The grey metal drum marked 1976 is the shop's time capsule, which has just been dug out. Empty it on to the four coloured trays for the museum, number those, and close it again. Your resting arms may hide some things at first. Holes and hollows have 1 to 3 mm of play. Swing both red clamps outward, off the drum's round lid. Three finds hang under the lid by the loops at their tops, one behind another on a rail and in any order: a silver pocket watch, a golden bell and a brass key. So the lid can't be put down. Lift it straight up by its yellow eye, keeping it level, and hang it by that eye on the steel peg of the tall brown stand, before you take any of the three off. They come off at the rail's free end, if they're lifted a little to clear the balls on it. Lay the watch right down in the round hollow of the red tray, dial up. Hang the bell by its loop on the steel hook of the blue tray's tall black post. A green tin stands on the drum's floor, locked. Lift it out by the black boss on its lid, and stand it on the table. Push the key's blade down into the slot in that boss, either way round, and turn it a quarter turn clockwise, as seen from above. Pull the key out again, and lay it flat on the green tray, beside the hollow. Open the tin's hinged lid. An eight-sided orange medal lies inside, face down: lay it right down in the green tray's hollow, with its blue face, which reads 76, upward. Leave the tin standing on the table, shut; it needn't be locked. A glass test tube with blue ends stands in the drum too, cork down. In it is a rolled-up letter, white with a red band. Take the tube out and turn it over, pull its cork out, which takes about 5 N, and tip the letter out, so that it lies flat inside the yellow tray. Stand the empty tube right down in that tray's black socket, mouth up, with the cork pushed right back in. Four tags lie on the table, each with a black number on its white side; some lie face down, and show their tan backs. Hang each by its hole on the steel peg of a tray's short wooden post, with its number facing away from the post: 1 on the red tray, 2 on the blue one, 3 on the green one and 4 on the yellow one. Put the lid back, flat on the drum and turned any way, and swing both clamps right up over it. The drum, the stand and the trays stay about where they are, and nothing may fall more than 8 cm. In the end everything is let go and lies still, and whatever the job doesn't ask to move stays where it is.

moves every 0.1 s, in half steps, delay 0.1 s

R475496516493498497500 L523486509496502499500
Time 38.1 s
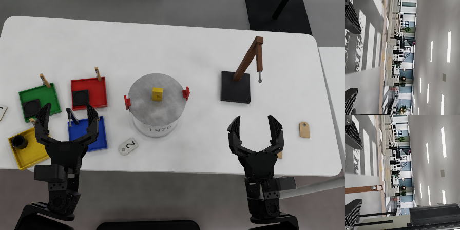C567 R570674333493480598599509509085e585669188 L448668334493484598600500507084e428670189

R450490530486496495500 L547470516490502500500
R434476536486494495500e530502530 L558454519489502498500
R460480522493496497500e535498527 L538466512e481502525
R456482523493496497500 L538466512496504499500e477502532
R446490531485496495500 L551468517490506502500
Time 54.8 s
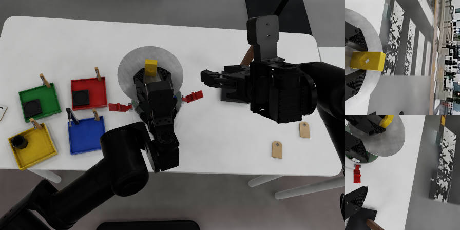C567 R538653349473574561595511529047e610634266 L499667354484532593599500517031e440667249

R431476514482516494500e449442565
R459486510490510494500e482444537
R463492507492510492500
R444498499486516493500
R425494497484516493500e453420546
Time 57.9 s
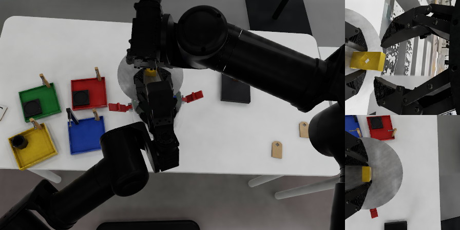C567 R500657353502593538600500494047e573594290 L499667354484532593599500517031e440667249

R501518504502498500500
R500512502500498500460
R500506498498500500460
R502504500500500502461
R502504500500500500471
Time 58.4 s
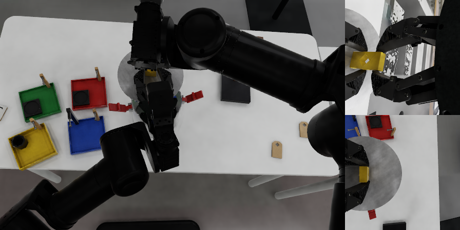C567 R500659354501592538600501495029e573594290 L499667354484532593599500517031e440667249

R502504500500500500471
R500504500500500500471
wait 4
L500498500500500500515
L500498500500500500515
L500496500500500500513
R499492502 L500504498498502500507
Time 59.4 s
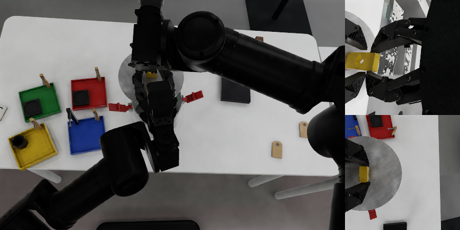C567 R500661353502593538600500495030e573595290 L499666354484531594599500517041e440667249

R499492502 L505494470
R499492502 L509484442
R499494502e500484498 L513488450
R529496491e532486495 L513492452
R559500480 L510488444e518520463
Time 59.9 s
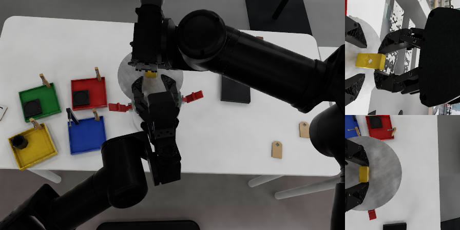C567 R501660353501592538600501495030e575594290 L500663345484532594599500517045e440669246

R561504480 L514488445e523520460
R555502479 L485504452492510500500
R560502476 L457516457486522503500
R557502481 L449512465489520505500
R556502477 L451510464491520504500e444500455
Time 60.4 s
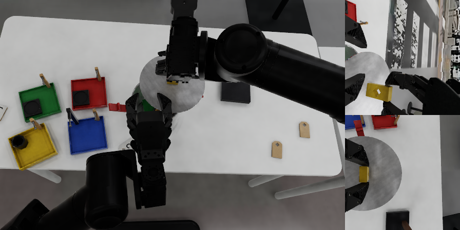C567 R516660348501592539600501495030e590593286 L497664333493538592600503506045e434671238

R562502473498500500490 L451518458487524505500e438498447
R557502479 L450520462489518505500
R553508473e547488473 L459526475491518504500
R555514464e551490465 L469544474485524506500
R550512468 L471540480487520507500
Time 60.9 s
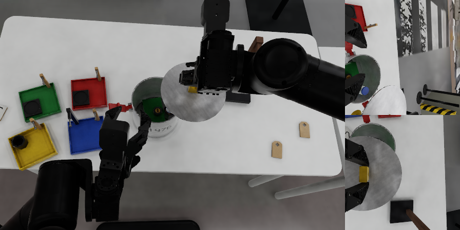C567 R531661342501592538600501495030e604593279 L487670324511548587599506485045e417668229

R540520460 L479548489489520507500e456478477
R538528450 L489566490487524505500e459478481
R532532452 L486566493487518507500
R529536450498500499490 L488566494487520507500
R533536447 L494572491485524506500
